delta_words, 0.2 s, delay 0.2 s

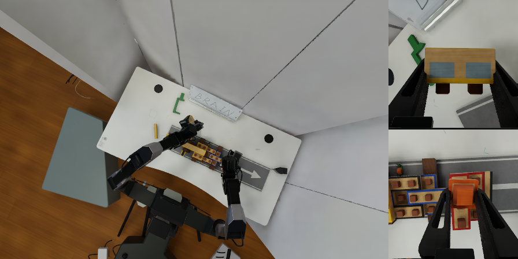R 207 1238 -41, 23 87 43, 89 -1 -46, 31. L -16 1312 190, 29 71 64, 47 48 -74, 63. Camera 1430, 0 99 11, 100 0 0

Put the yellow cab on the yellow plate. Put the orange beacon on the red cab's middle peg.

R left 12 down 8 near 20 tipaway 1 ccw 4 close 30 L left 3 up 12 near 10 tipaway 2 cw 5 tipleft 4 close 41
